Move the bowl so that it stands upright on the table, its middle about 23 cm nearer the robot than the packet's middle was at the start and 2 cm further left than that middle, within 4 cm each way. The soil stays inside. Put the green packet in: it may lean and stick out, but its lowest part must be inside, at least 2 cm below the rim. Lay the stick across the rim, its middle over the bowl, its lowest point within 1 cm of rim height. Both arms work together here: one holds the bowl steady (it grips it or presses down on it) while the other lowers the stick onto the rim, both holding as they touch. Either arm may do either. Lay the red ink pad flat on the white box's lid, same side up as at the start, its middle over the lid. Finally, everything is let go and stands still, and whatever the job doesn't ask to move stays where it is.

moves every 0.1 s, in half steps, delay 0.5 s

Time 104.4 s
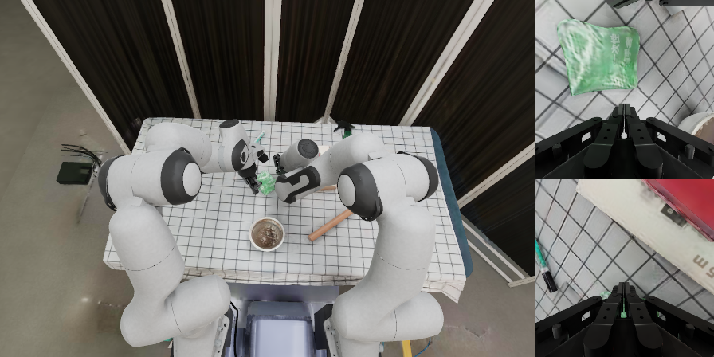C561 R517779415477593529558537428002e569644329 L494779391525593473562463431001e443641328

R503520494500508500499 L507514501499506498499
R502524496500508500499 L507520501499506498499
R500522500502508499499 L505520502499506498499
R498522504502506499499 L504526502499506498499
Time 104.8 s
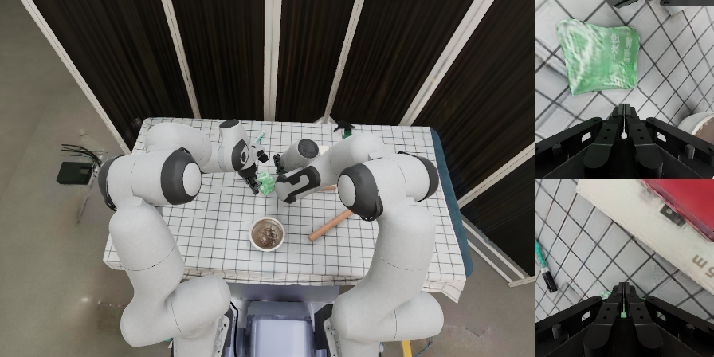C561 R517779415477593529558537427002e569644329 L494779391525593473562463431001e443641328

R494524506 L502530503
R492524507 L500532504
R493526508 L500534504
R494528510 L499532507
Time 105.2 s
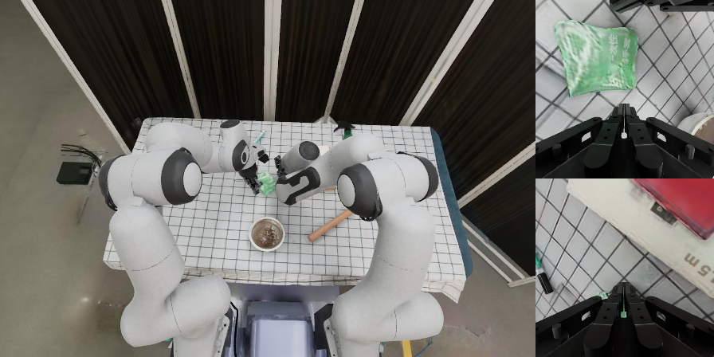C561 R518780414477593529557537426002e569644329 L495779391525593473562463431001e444641328

R494528510 L499532507
R493526511 L500528509
R493524511 L500526509
R491522512 L499524510502506499499
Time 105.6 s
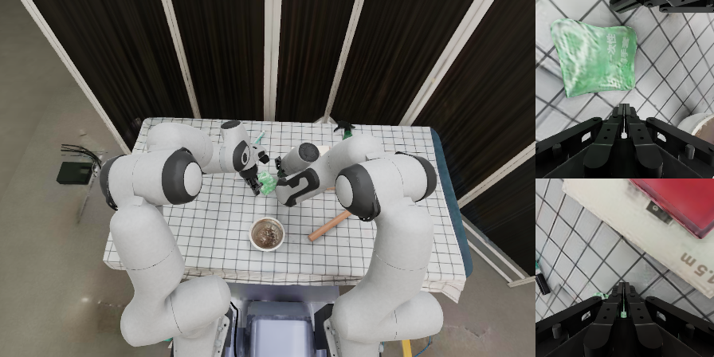C561 R518781413478593529557537426002e568644329 L495780390525593472561462431001e444641328

R491520512 L499524510502506499499
R491518512 L499522510502506499499
R491518512 L499522510502506499499
R491518512 L500522509502506499499
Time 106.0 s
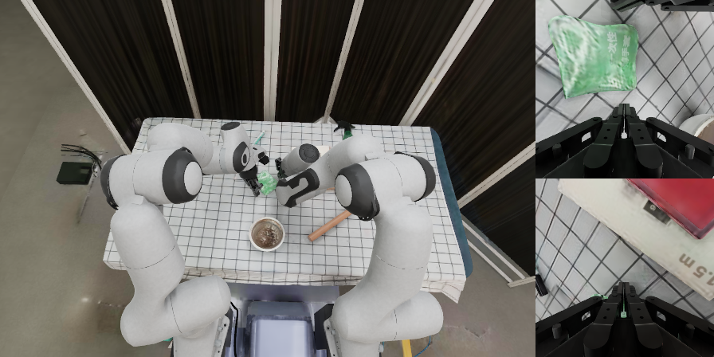C561 R519782413478593529557537426002e568645330 L495781390526592472562462431001e444642329

R491518512 L499522507502506499499
R491518512 L499522507500506500499
R493518511 L499522507500506500499
R493514511 L498522508500506500499
R495510512 L498522508500506500499
R498504513 L498522508
R500502512 L498522508
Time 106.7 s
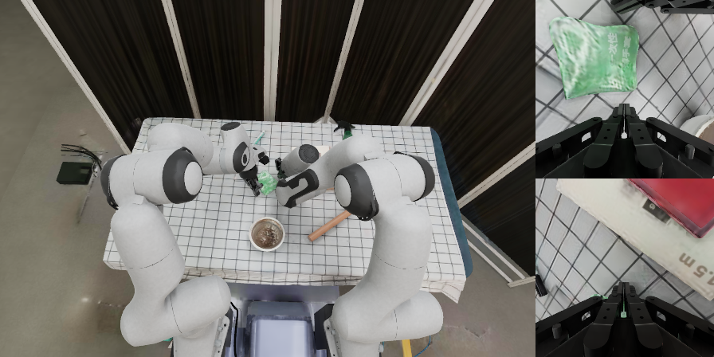C561 R518783413478593529556537426002e567645330 L495781390526593472562462431001e444642329

R499504510 L498522508502506499499
R499504510 L500520509
R498502508 L501514511
R498502508 L501510511
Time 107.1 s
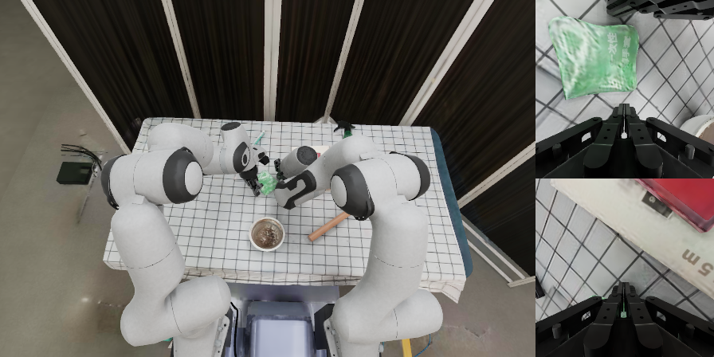C561 R518784413478593530555537425002e566646331 L495781390525593472562462431001e444642329

R498502508 L501506511
R498504508 L501506511
R498504508 L501506511
R499504507 L500506509
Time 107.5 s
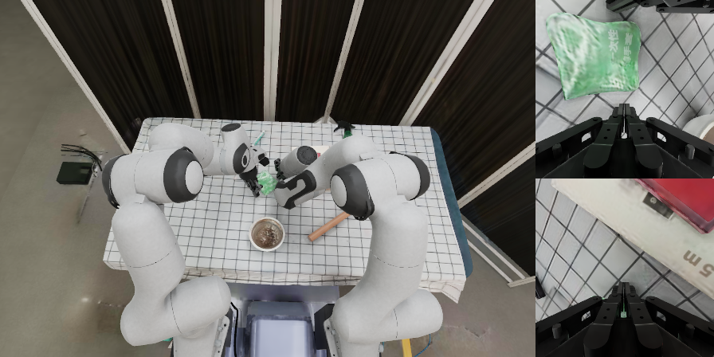C561 R518784413478593530555537425002e566646331 L495783390525593472561462430001e444643330

R499504507 L500506509
R499504507 L500506509
R499504507 L500506509
R498500505 L501506511
R498498504 L501506511
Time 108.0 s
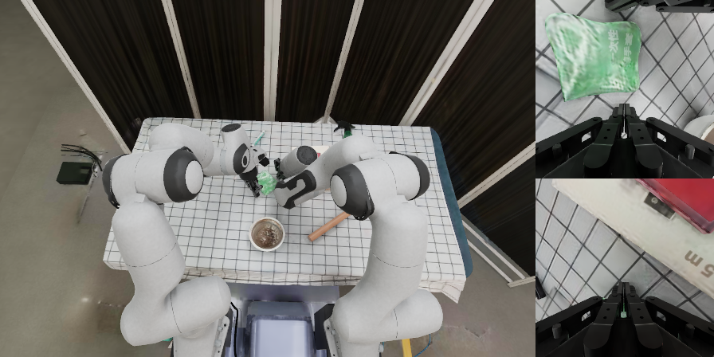C561 R517784414478593530555537425002e566646331 L495783390525593472561463430001e444643330

R496498500 L505504513
R493498495 L509504511
R489498493 L510502513
R488498491 L511502512
R490498490 L512500514
R489500488 L511500512
R488500486 L511498512
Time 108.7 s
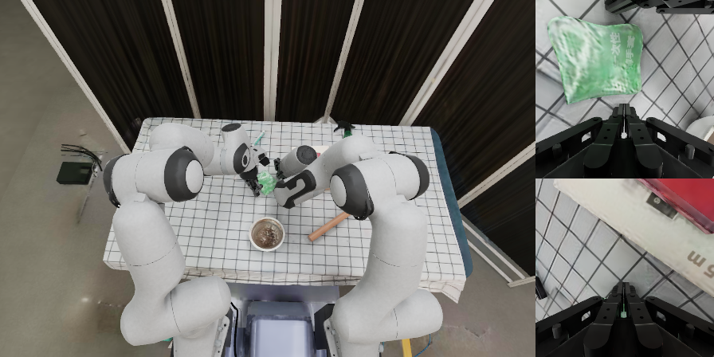C561 R517784414478593530555537425002e565647331 L496784391525593472560463429001e444644331

R486500483 L512498514
R484500479 L515498514
R480502477 L519496517
R480502477 L519496517
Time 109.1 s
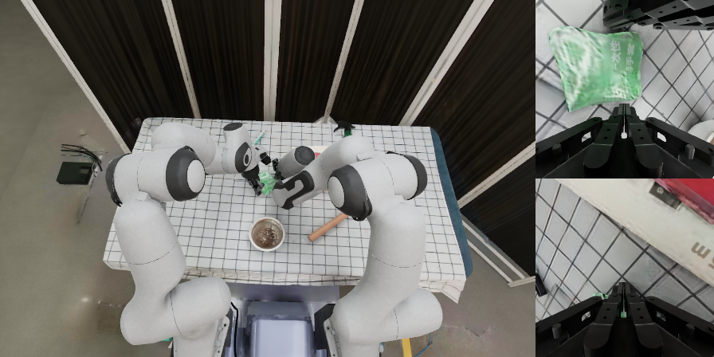C561 R515784413478593530555537425002e564647331 L497784393525593473559463428001e444645332

R482502476 L518496515
R482502476 L520496514
R482502476 L520496514
R482502476 L520496514
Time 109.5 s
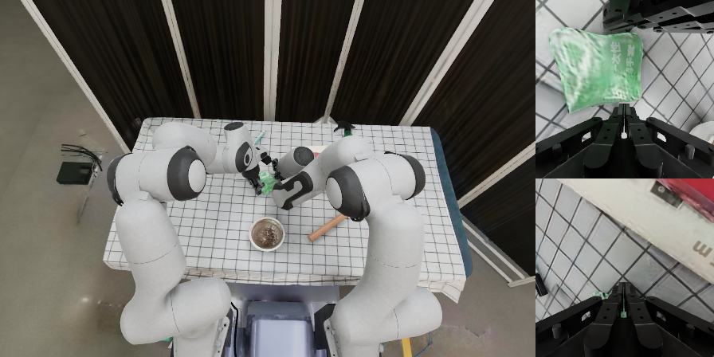C561 R515784414479593531555538425002e563647331 L497784393525593473559463428001e445645332

R482502476 L520496514
R482502476 L520496514
R482502476 L520496514
R481498474495500503499 L520492514500498496499
R481496474491500505499 L521490516502498495499
R478492473487500510499 L521486516506498490499
R478488473485498513499 L522482518510498485499
R478482473480498518499 L522476518514496480499
R476480474480494521499 L523472517518494476499
R475482475480494518499 L526468513517494477499
R472484475484492516499 L525464511515492478499
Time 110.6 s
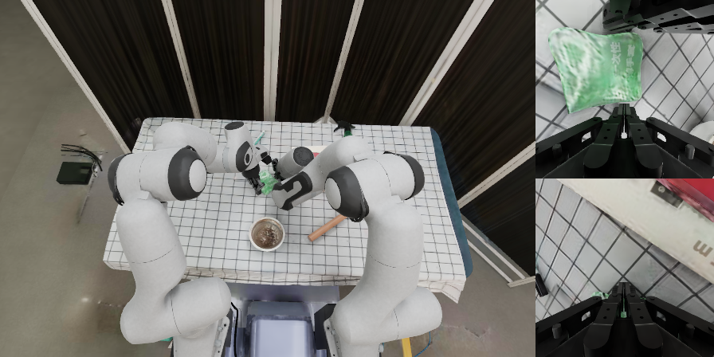C561 R515784414478593531554538425002e565647331 L497784393524593472559463428001e444645332

R469490474488492511499 L524466510512494484499
R466496473491492508499 L523468508509494488499
R468500472491492505499 L524470505506494490499
R468502472493492504499 L524470505504494491499
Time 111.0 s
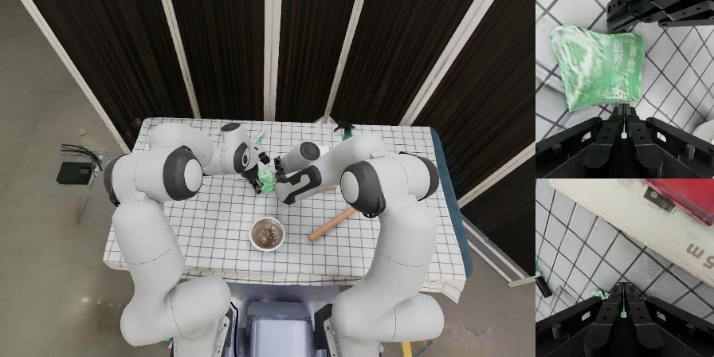C561 R516781414472593525549536421002e573646332 L497784394530593477555464425001e442645332

R470502471493492504499 L525470504505494493499
R470502471493492504499 L526470506505494493499
R470500471493492504499 L526470506505494493499
R470500471493490504499 L526470506505494493499
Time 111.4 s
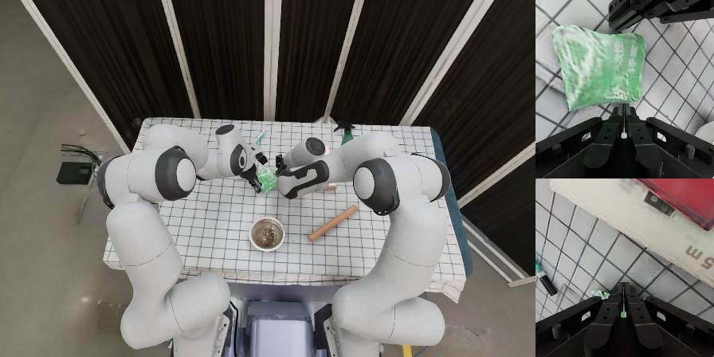C561 R516780414469592523548536420002e578647332 L497783395533592480554464424001e439645331

R468492472493490504499 L526456506505494493499
R468482472493490504499 L527442508505494493499
R468458468493492504499 L528414505504494491499
R468438460492492502499 L530392499504494491499
R470424434487490498499 L533378477498494488499
R472416410484488493499 L535374457494496485499
R476428380480486486499 L537390431490496483499
R479440358478486482499 L537408415488496479499
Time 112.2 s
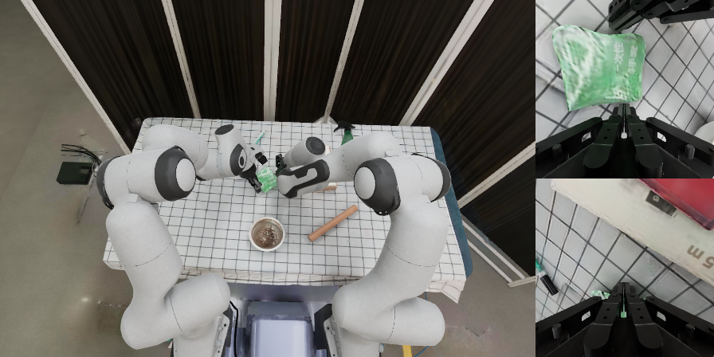C561 R516779415468592523547536420002e579646331 L496782396534592481555464424001e439643329

R484460362478488482499 L535432420492496482499
R486468357478490482499 L534440419491494480499
R488470353476492482499 L536442418488494479499
R488474364478494485499 L536446429489494481499
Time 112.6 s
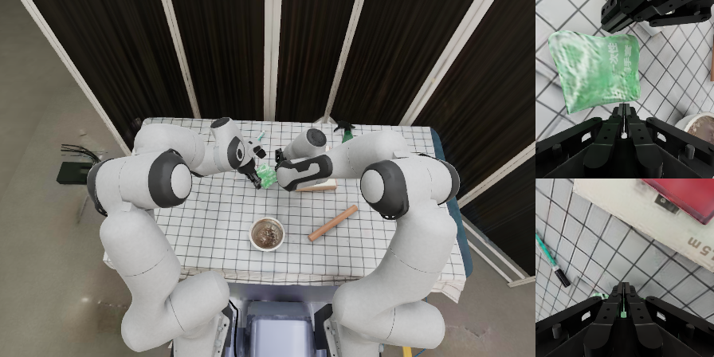C561 R515769413469593519548533419002e579640326 L497769392538590478554459427001e439637323

R488472362478494482499 L535444427489494481499
R489470359478494481499 L536444425489492481499
R490474368478496482499 L537448435492492482499
R489472364478496482499 L537446431492492482499
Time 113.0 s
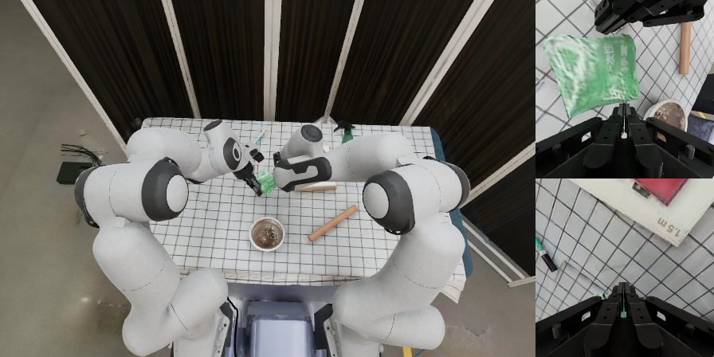C561 R515763401476596511554523419002e577633317 L498763379545584471551449431001e440631314

R491472358478496481499 L537446426490492483499
R491476370481496483499 L535452436493492483499
R490480365480496481499 L535458432490492483499
R493484357479496480499 L537462426490490483499
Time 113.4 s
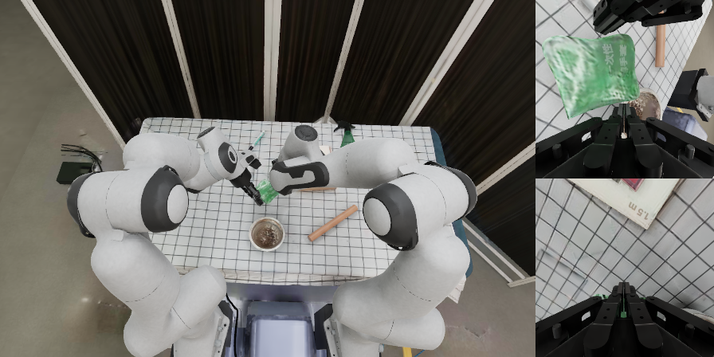C561 R516759390483598502557512418002e574628308 L499759367552578465547439437001e443627307

R491490374481498483499 L535468444493490483499
R493496373480498481499 L534476442493490483499
R491502374480498481499 L534482446493490483499
R491504383481498483499 L533484454494490485499
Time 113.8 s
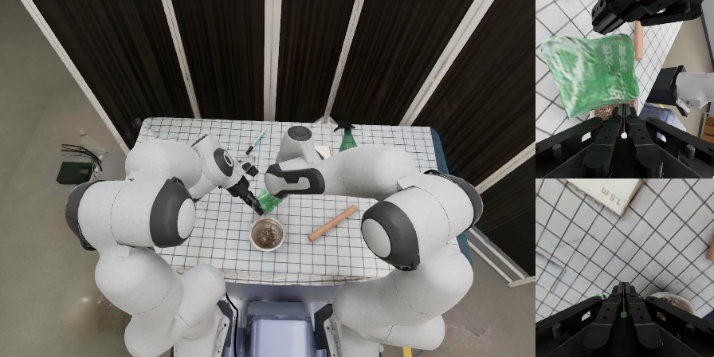C561 R516755378489599495558502419002e571624300 L500754356558571460543431442001e447623300

R489506391484498484499 L530488460494488485499
R490508400486500487499 L527490471497488486499
R491506406486500487499 L526490476498488488499
R492506413489500488499 L525488483499488489499
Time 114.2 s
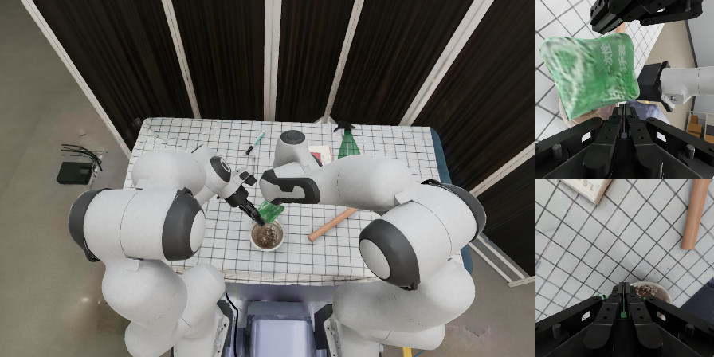C561 R517754367497599487559491420002e568622293 L502752344562564455539425447001e452621296

R491504420490500490499 L525488491499488489499
R492502429491500492499 L522486499501488490499
R494502432491500492499 L522486502501488490499
R494502432491502492499 L522486502501488490499
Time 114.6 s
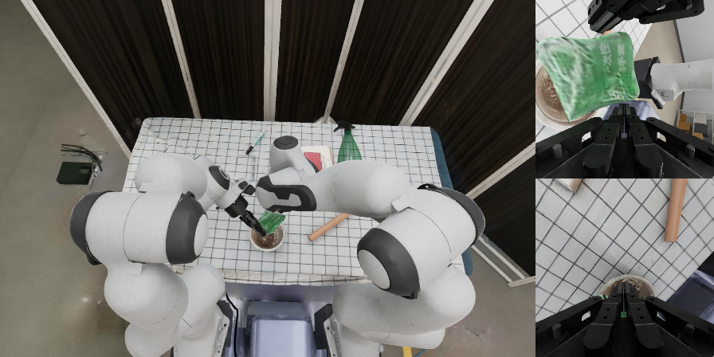C561 R518755359502598482559484421002e567621291 L503754336565559452535420451001e453621294

R494502432491502492499 L521488500500486491499
R495504434492502491499 L519488501500486491499
R495502438493500492499 L520486507501486493499
R495500443493500492499 L519486512502488492499
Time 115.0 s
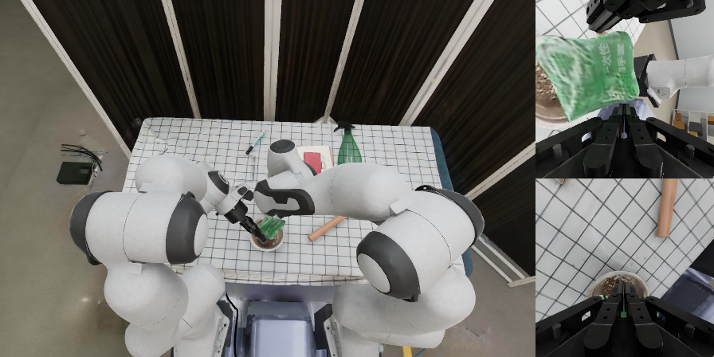C561 R518756356504598480559481422002e567621290 L503754332566556450533419452001e453621294

R497500446494500494499 L519484517503488494499
R497498449494500494499 L520484519503488494499
R497498449494500494499 L520484519503488494499
R497498449494500494499 L520484519503488494499
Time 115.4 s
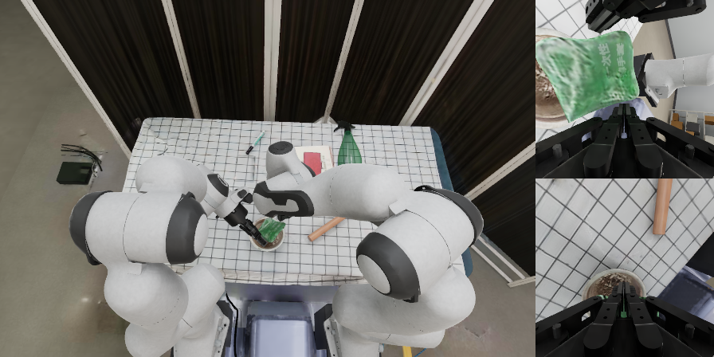C561 R518756354506597478559479422002e566621290 L503755330567555450533418454001e453621294

R497498449494500494499 L520484519503488494499
R497498449494500494499 L520484519503488494499
R501506449494502494499 L521490520503490494499
R504514450494506494499 L523498521503492494499
R509530451494508494499 L527514524503496494499
R515544453494510494499 L531530526503498494499
R515556453494508494499 L531540526501498493499
R511560455493504495499 L529542527501496493499
R506550458493502495499 L526530529498494492499
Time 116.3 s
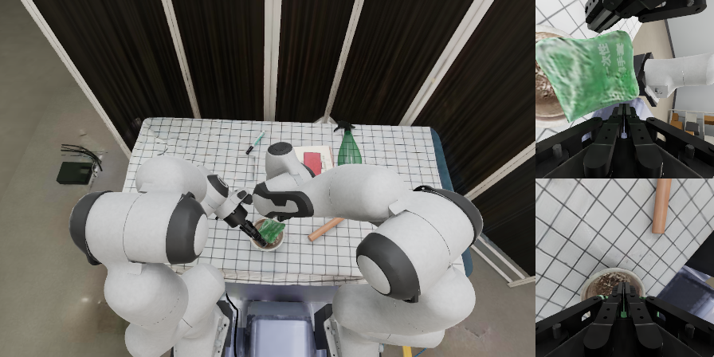C561 R518756353506597478558479422002e566621290 L503755329567555450532418454001e452621295

R501546461491500496499 L522524531498492492499
R497540463493498495499 L520520532499492494499
R497538463493498495499 L521518534500492496499
R497536463493496495499 L520516532500492496499
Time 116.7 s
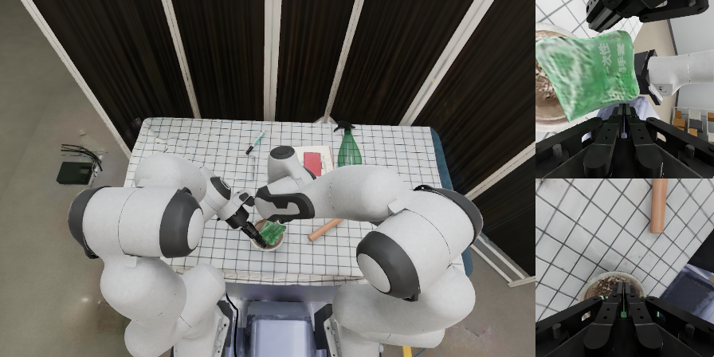C561 R519761352505598479554479418002e567621291 L504760329565556449531419451001e449623299

R497536463493496495499 L520516532500492496499
R496538461493496495499 L519516533500492496499
R494536462494498497499 L519514533500494496499
R494530462494498497499 L518510531502494495499
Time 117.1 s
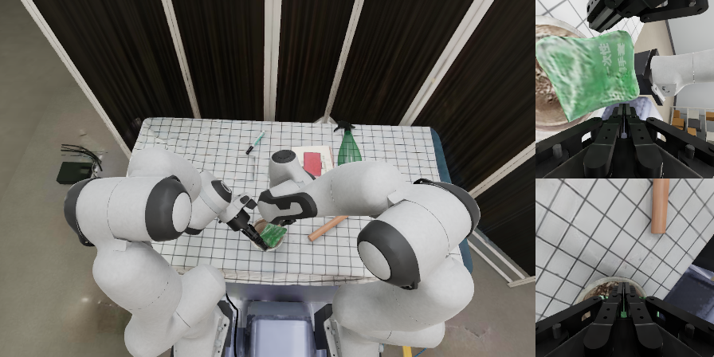C561 R520764352505597478553479418002e568622296 L505764329566554448530418452001e443625305

R494524462494496497499 L519504533502494495499
R496520461493496495499 L519500533502494495499
R494518462494496494499 L519498533502494496499
R494518462494496494499 L519498533502494496499
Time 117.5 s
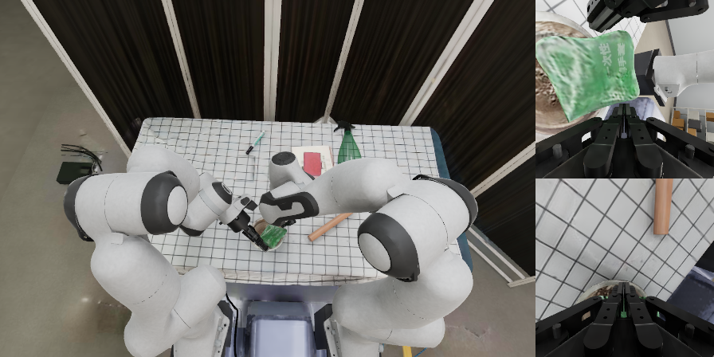C561 R520767352505597478553479418002e569623298 L505766329566554448530418452001e441627308

R494518462494496494499 L518498531502494496499
R494518462494496497499 L518498531502494496499
R494518462494496497499 L518496531502494496499
R494522462494496497499 L518502531502494496499
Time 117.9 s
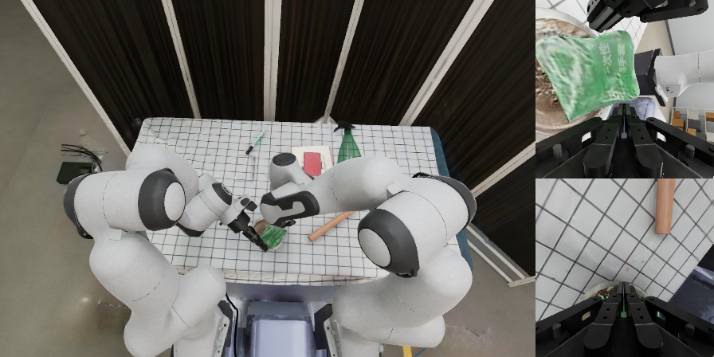C561 R520768352505597478553479418002e569624300 L505767329567554448530417453001e440628309

R494526462494496497499 L518506531502494496499
R494530462494496497499 L518508531502494495499
R496532461493496495499 L518512531500494496499
R496528461493496495499 L518508531500494496499
R496524461493496495499 L519504530502494495499
R502520471494496497499 L511500524502492495499
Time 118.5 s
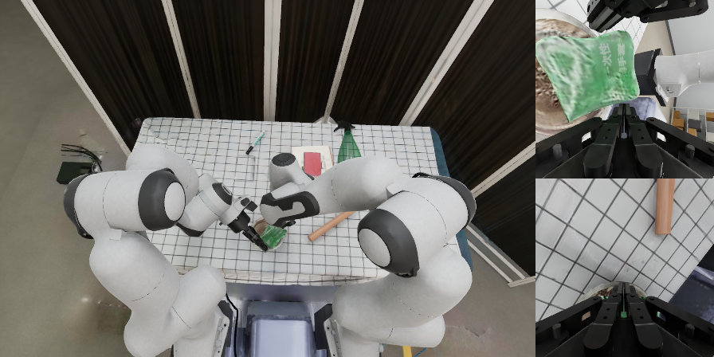C561 R520768352505597478553479418002e569624300 L505767329566554449530418452001e439628310

R508516482494496497499 L504496516502494496499
R520510495495494496499 L493488504502494496499
R530506508495494496499 L483482491502494496499
R551472517495494496499 L477456497505488504499
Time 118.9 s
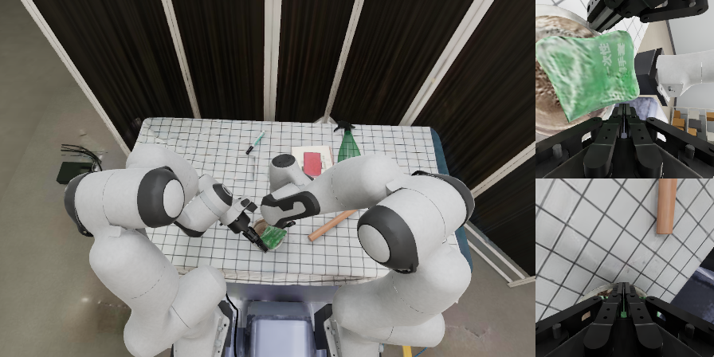C561 R520770352505597478553478418002e569625302 L505769328566554448530417453001e439629311

R570436527495494496499 L473432501506484515499
R587422529496494500499 L472436507510480526499
R601412528498494501499 L469452506513482536499
R608416520501496502499 L469474502512482541499
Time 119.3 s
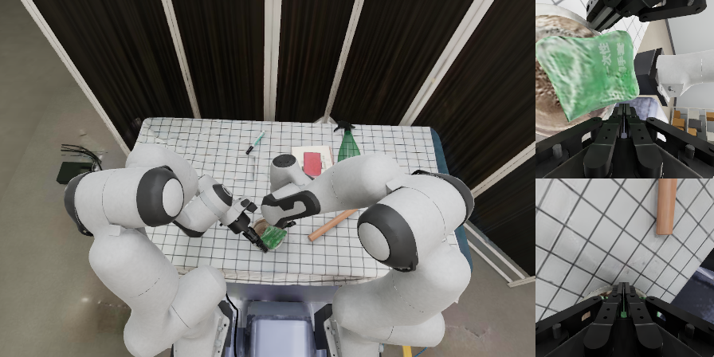C561 R521770352505597477552478417002e570625302 L505769329567554449530417452001e439628310

R586438502 L474486491507484533499
R589462495502496503499 L480496493505482529499
R595482490501496511499 L483500498505480529499
R612494487500496516499 L483504507506476531499
